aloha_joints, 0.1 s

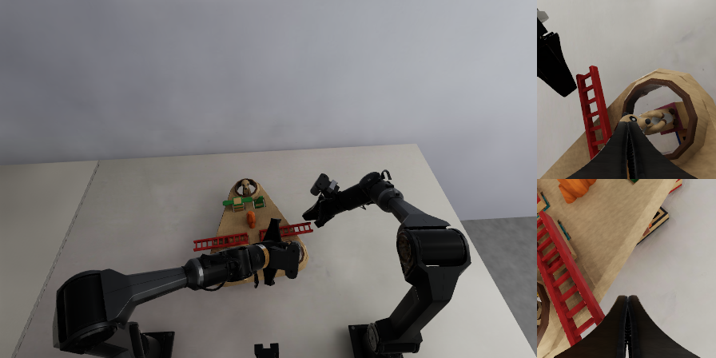R joints -1 103 -63 49 62 -82, 338 -149 142, 6 71 -70, 83 -43 -36, 0. L joints -65 94 -59 29 20 20, 219 -75 180, 45 -53 -72, -79 15 -60, 0. Camera -96 -35 887, 62 0 -79, -3 -100 -3
[-1.135, 1.648, -1.037, 0.500, 0.347, 0.346, 0.00, -0.012, 1.794, -1.095, 0.856, 1.088, -1.424, 0.00]

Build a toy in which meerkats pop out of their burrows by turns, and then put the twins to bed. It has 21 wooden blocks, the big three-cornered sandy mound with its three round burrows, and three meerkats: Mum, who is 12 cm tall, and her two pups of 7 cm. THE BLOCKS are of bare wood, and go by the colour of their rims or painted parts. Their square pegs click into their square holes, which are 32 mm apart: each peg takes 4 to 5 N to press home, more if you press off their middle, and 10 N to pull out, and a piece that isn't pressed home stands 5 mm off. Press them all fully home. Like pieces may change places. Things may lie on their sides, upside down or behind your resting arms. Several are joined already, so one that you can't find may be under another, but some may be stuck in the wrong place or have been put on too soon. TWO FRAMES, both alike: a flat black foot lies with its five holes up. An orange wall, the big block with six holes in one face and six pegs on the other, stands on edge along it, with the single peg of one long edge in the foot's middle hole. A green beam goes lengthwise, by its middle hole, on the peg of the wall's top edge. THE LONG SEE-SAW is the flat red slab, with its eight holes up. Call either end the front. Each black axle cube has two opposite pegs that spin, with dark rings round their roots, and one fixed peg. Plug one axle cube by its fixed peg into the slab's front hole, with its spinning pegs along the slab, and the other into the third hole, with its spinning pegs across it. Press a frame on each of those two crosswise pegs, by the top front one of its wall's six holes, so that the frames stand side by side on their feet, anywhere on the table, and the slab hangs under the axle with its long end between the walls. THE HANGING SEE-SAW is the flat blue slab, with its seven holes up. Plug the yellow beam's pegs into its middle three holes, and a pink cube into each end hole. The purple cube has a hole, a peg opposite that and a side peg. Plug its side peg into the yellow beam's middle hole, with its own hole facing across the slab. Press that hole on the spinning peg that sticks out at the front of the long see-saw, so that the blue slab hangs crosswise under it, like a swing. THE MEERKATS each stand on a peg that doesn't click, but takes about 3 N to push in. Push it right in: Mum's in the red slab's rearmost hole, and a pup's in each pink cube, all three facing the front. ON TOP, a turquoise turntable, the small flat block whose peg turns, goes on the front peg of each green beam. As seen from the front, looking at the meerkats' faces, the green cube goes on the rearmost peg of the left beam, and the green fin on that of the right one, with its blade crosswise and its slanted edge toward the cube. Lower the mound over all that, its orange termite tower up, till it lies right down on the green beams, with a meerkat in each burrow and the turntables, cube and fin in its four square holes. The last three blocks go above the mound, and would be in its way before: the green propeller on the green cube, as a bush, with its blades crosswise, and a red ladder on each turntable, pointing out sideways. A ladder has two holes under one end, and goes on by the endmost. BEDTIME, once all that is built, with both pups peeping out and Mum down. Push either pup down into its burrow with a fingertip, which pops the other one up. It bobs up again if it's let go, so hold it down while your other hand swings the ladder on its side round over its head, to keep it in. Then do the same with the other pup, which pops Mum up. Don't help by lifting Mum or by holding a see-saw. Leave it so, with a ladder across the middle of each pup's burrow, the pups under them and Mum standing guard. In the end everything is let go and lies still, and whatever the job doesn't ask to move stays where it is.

[-1.134, 1.653, -1.035, 0.510, 0.340, 0.341, 0.00, -0.014, 1.792, -1.092, 0.858, 1.084, -1.428, 0.00]
